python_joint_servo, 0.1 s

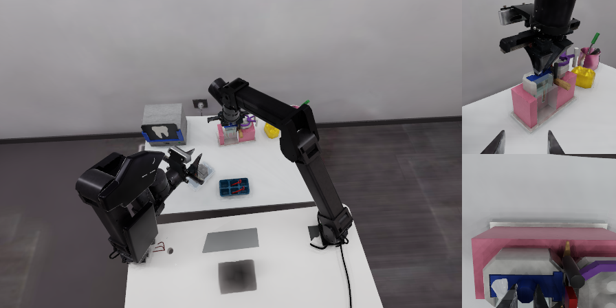R joints 36 137 120 -59 9 28, 439 -27 117, 25 2 -97, 10 -99 0, 12. L joints -29 104 8 89 9 3, 293 106 167, 77 -62 -15, -63 -77 -1, 28. Camera -115 12 931, 46 -3 -89, -10 -100 -2
right.servo_j([0.629, 2.394, 2.091, -1.029, 0.154, 0.492])
right.gripper.move(0.012)
left.servo_j([-0.500, 1.809, 0.135, 1.555, 0.157, 0.059])
left.gripper.move(0.028)

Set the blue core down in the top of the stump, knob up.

right.servo_j([0.629, 2.405, 2.109, -1.041, 0.150, 0.493])
right.gripper.move(0.026)
left.gripper.move(0.029)
